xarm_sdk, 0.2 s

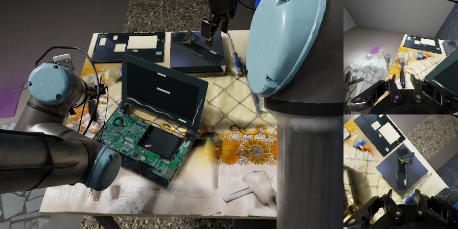R 733 -78 120, 2 3 -100, 76 -64 0, 74. L 515 308 91, 56 16 -82, 28 -96 0, 50. Camera 1 4 716, 59 7 -81, 4 -100 -6
right.set_servo_cartesian([733.1, -78.5, 120.5, -179.8, -2.2, 49.9])
right.set_gripper_position(713)
left.set_servo_cartesian([514.7, 307.7, 91.5, -179.9, -35.4, 16.2])
left.set_gripper_position(483)

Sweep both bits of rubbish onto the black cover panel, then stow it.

finish()
